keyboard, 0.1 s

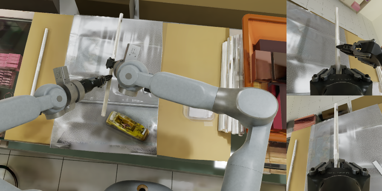R -118 996 491, -28 79 54, 91 40 -12, 14. L -133 1000 431, 51 66 55, 82 -56 -10, 14. Camera 1155, 0 94 33, 100 0 0

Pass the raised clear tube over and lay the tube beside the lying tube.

R> s1 z14 L> x14
